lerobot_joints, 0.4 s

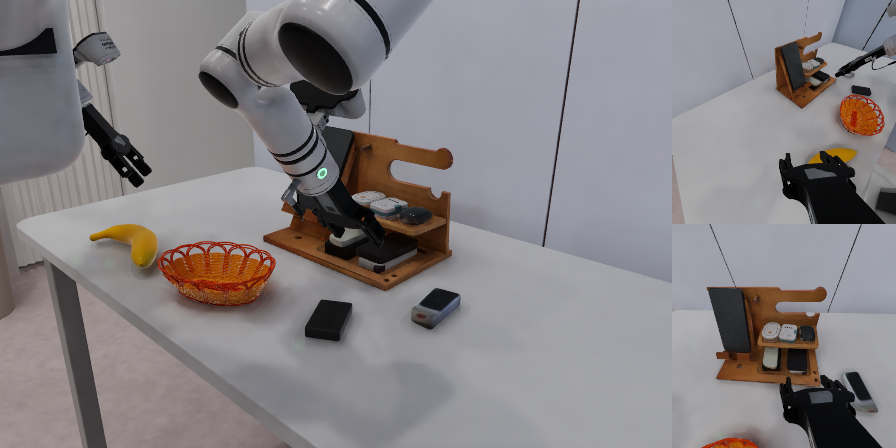R joints 31 96 -148 -101 0 64 81, 402 -145 80, 63 7 -77, 11 -99 -1, 61. L joints 8 -70 113 112 113 41 -157, 293 252 119, 44 -37 -82, -65 -76 0, 61. Camera -152 -612 371, 69 63 -35, 67 -74 0
{"right_j1.pos": 31.3, "right_j2.pos": 96.0, "right_j3.pos": -148.3, "right_j4.pos": -101.3, "right_j5.pos": 0.1, "right_j6.pos": 64.3, "right_j7.pos": 81.2, "right_grip.pos": 99, "left_j1.pos": 8.5, "left_j2.pos": -69.9, "left_j3.pos": 113.2, "left_j4.pos": 111.7, "left_j5.pos": 112.5, "left_j6.pos": 41.1, "left_j7.pos": -156.8, "left_grip.pos": 98}

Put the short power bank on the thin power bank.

{"right_j1.pos": 18.9, "right_j2.pos": 84.5, "right_j3.pos": -152.4, "right_j4.pos": -112.6, "right_j5.pos": -5.0, "right_j6.pos": 55.1, "right_j7.pos": 76.2, "right_grip.pos": 100, "left_j1.pos": 8.5, "left_j2.pos": -69.9, "left_j3.pos": 113.2, "left_j4.pos": 111.7, "left_j5.pos": 112.5, "left_j6.pos": 41.1, "left_j7.pos": -156.8, "left_grip.pos": 100}
